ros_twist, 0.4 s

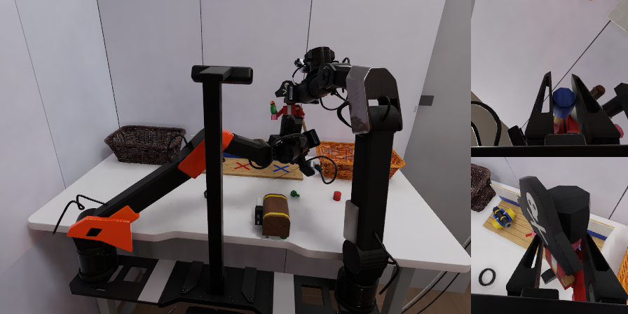R 425 -161 294, 78 43 -45, 42 -90 -14, 36. L 372 -228 189, 91 -42 -7, 31 78 -54, 20. Camera -556 -117 520, 90 13 -41, 14 -99 1

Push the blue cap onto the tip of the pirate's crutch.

right_twist: {linear: {x: 0.000, y: -0.001, z: -0.007}, angular: {x: 0.01, y: 0.00, z: 0.00}}
right_gripper: {position: 0.000}
left_twist: {linear: {x: 0.007, y: 0.004, z: 0.005}, angular: {x: -0.02, y: 0.02, z: -0.01}}
left_gripper: {position: 0.032}
